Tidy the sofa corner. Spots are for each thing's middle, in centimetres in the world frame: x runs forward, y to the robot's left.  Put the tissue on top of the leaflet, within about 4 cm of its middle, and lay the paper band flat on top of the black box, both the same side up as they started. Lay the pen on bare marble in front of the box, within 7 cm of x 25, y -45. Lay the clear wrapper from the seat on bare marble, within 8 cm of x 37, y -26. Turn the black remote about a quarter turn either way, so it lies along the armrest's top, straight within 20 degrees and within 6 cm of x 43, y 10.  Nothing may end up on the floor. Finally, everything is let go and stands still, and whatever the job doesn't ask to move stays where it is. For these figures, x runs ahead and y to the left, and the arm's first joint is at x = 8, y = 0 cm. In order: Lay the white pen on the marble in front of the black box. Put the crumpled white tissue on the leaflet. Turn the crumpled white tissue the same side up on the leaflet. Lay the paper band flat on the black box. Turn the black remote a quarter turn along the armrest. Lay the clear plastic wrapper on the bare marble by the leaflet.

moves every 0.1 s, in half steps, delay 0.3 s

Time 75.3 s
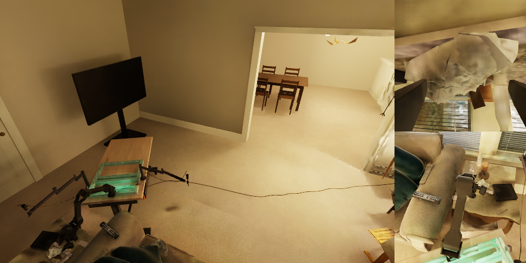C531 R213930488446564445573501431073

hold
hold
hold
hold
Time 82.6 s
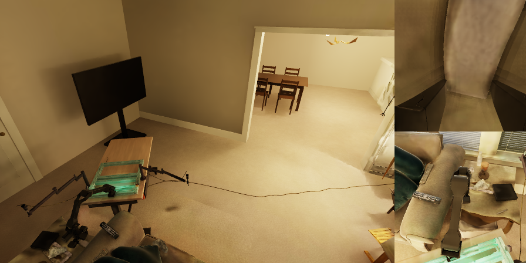C531 R242936508498600502484502401037

R495482503
R498494501
hold
hold
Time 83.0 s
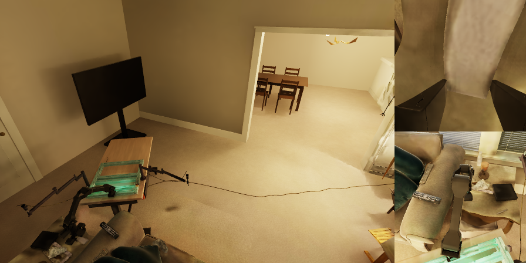C531 R239929510498600502484502401037

hold
R492496502498512501500
R482494505498526501500
R466490509495550498500
R456486511492566498500
R444482515490578499500
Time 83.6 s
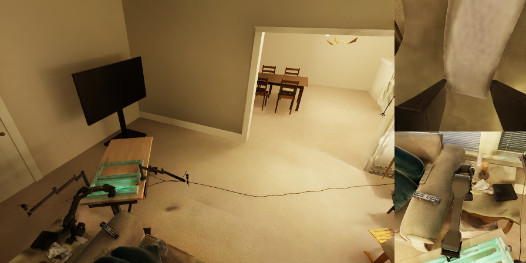C531 R238928510498600502477501403037

R441480514488584500500
R439480513487588498500
R438482516486590496500
R431482515485588494500
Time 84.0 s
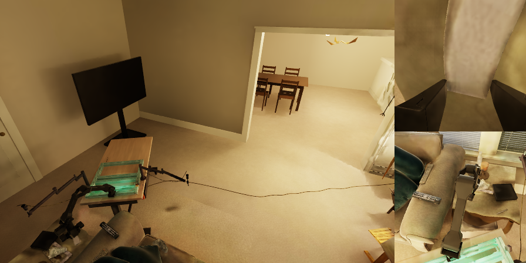C531 R228925513496600498432496427037

R426482516484586495500
R415482512481586495500
R407486514481588495500
R389490513477580495500
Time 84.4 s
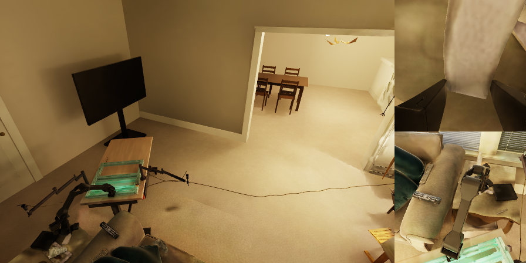C531 R214922516494599492402492481037

R374494512473574497500
R372500509473556501500
R376504507476546502500
R410522502482528501500
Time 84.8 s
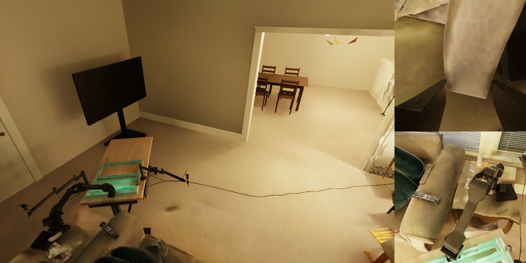C531 R193920519488598483407495537037

R438538500487518501500
R474548498496510500500
R493544499
R499534498
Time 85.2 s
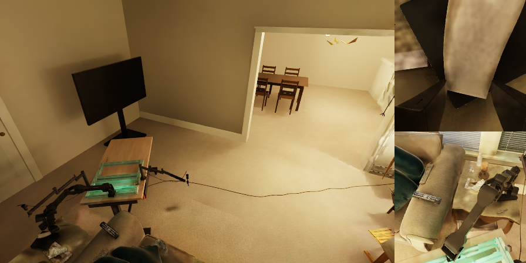C531 R174925520481595474419500559037

R498528501
R498514501500500500516
R498502501498500501516
R500500500500500500509
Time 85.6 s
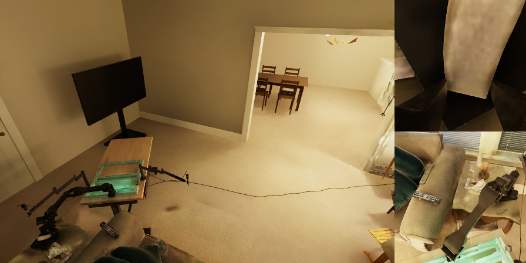C531 R174932519481595474420500560037

hold
hold
hold
hold
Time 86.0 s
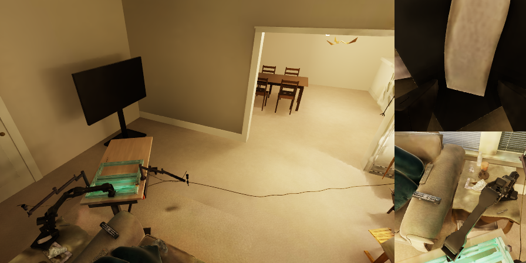C531 R173932519481595474420500560053

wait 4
R504482503
R510464506
R532440508498498501500
R551424506495494503500
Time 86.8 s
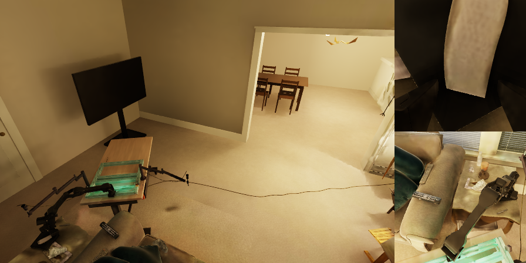C531 R174932520481595474420500560053

R586434491489488506512
R612452479487482509512
R628466471484478509509
R628466471482478510500
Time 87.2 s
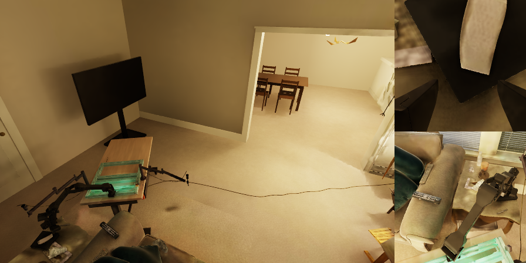C531 R183918520480593470418500557059

R612470475484480509500
R600472474486480508500
R573480483490486503500
R553488489494490501500
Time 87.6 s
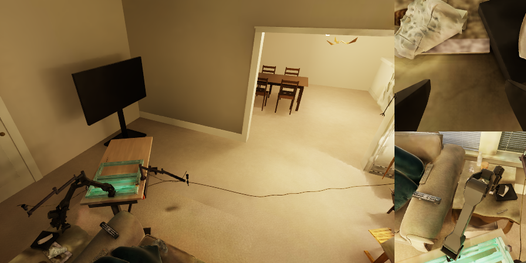C531 R207911514479588457410500544067

R523494496
R506498499
hold
hold
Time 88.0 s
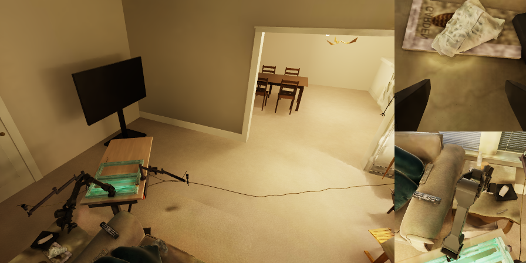C531 R218908511481585451407500537067

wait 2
R520494503504494500500
R536486503509488500500
R570474507519478501500
R590466510526472502500
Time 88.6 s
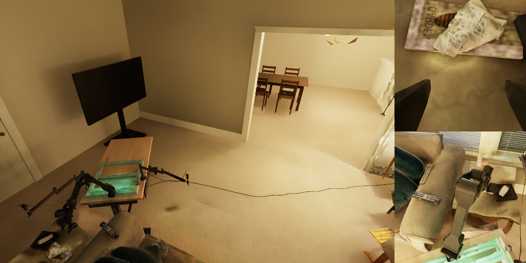C531 R219908512481585451407500536067

R611460510530462501500
R620456511533456502500
R627458510531452503500
R628462509530448504500
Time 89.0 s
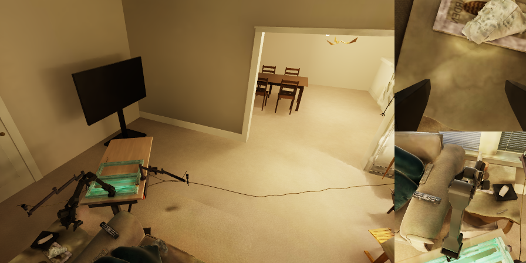C531 R235901513490592463402496517067

R630470508526446506500
R629474506524444507500
R630480504520442507507
R631484501519438505507
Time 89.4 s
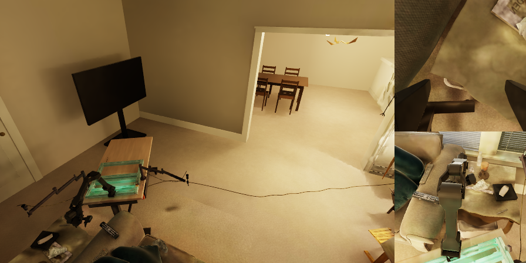C531 R261893515498598481402494479067

R632492498515438503500
R632496496513440502500
R622500497511446503500
R608498497509452504500
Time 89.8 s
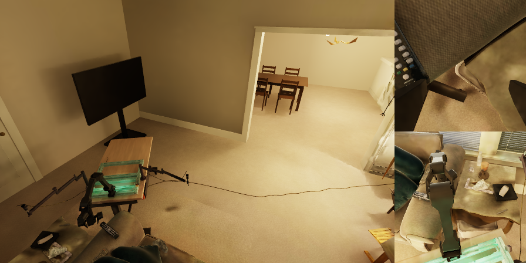C531 R287889514500600493420496440074

R576500497506466503500
R554500498504478500500
R525502500503490501500
R509500500
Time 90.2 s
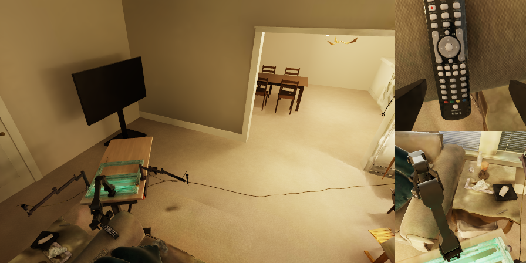C531 R308889513500600500445500417074

hold
hold
hold
hold
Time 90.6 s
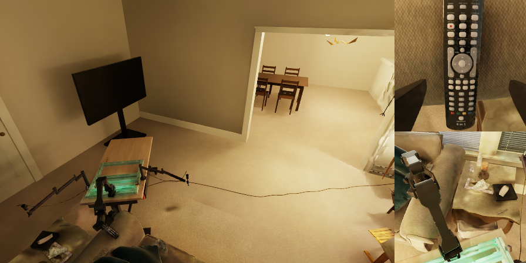C531 R311889513500600501448501415074

hold
R501518502
R501536502
R504552503500500500494
R505556504500500500494
R505554504
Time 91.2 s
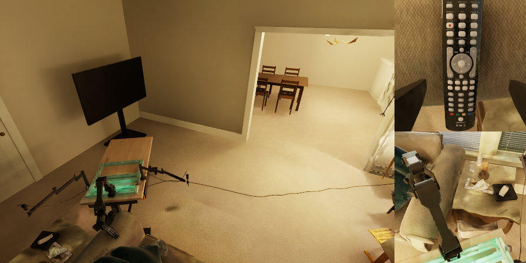C531 R311892513500600501448501415074

R502550504
R503536501
R500526500
R500512500500500500462
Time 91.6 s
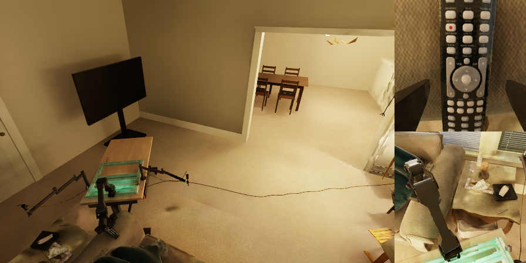C531 R312903514500600501448501415068

R498504501500500500462
R500500500500500500477
R500500500500500500487
R500500500500500500487
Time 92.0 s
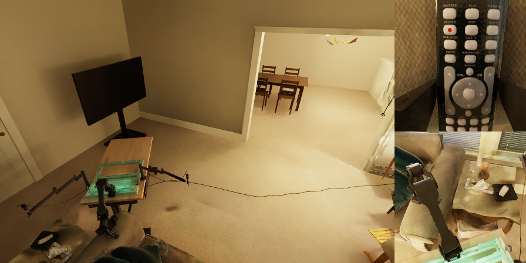C531 R312906514500600501448501414044

R500500500500500500487
R501484502
R500468500
R499462498
R498464501
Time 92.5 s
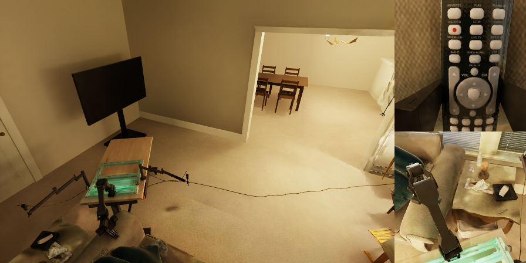C531 R312906514500600501448501415044

R500478500
R500490500
hold
hold
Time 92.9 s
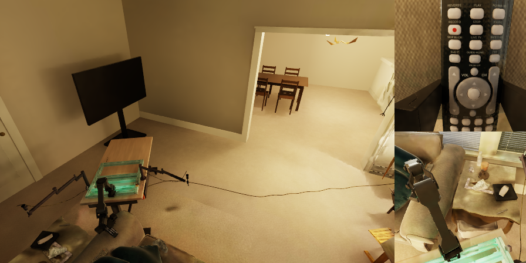C531 R312899514500600501448501415044

hold
R501500502500514500490
R502500504497530499490
R503502510496556500490
R504502511493576499490
R505502513492590498490
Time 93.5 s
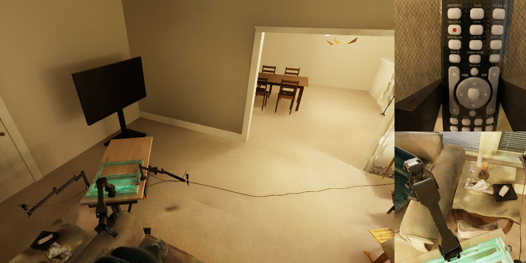C531 R312899515500600501440500420044

R505502513491594496490
R506504515490596494490
R506504515490596494490
R505506513491592491490
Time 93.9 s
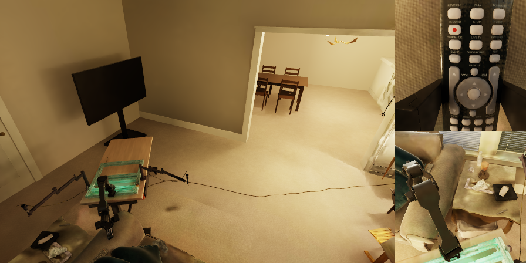C531 R312899517497600495406495466044

R505508513491586491490
R502520508492560493490
R503530505494536497490
R501530502499514498490
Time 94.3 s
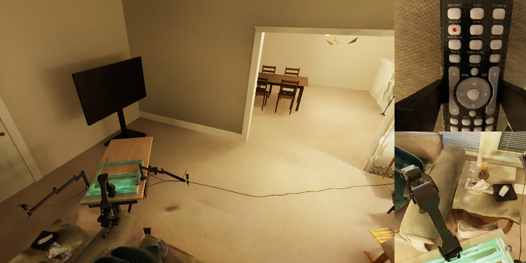C531 R314901520494599490405497530044

R500526500
R502514499500500500521
R500506500500498500521
R500500500500500500517
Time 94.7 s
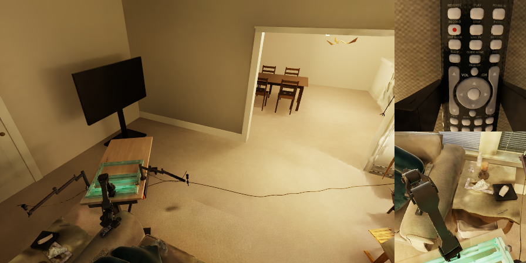C531 R314906521493599488411499545044

hold
hold
hold
hold
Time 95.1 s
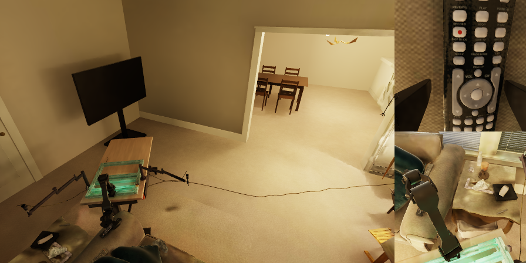C531 R314906521493599488410499544066

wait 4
R500478504
R500456509
R522428511496486497500
R540412515494474497500
R587450505485444494500
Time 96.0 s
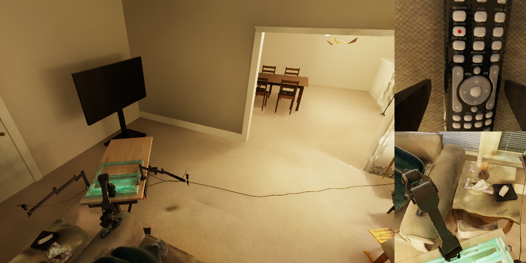C531 R314902521493599488410499544066

R621500495478420494500
R641530491474410494500
R639534492474414494500
R637546495474426494500
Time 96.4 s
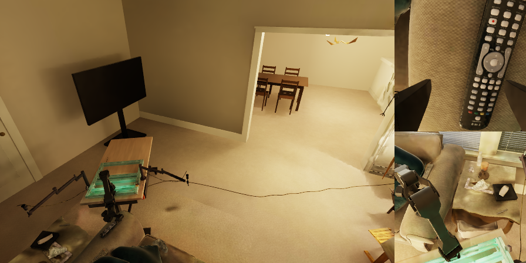C531 R329893522503598478401505510066

R633560502474434494500
R626574506477446495495
R619584510479454495495
R611592512481464495500
